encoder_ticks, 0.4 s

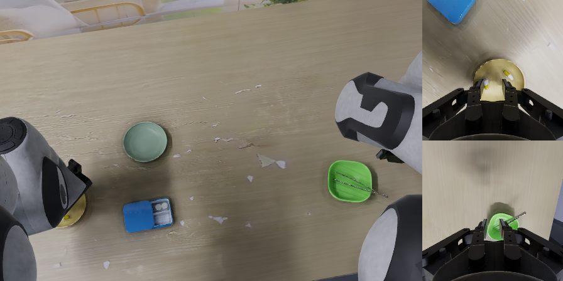R joints -36 -9 4 -156 1 147 12, 338 -434 133, 0 0 -100, -100 -1 0, 24. L joints -16 10 13 -156 -8 166 98, 395 219 29, 0 1 -100, -68 74 0, 35. Camera 48 -25 983, 40 -8 -91, -21 -98 0
1634,1942,2098,274,2061,3716,2181,24,1867,2158,2200,269,1955,3936,3160,35

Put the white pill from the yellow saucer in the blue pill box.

1634,1942,2098,274,2061,3716,2181,24,1879,2168,2186,274,1931,3935,3182,16
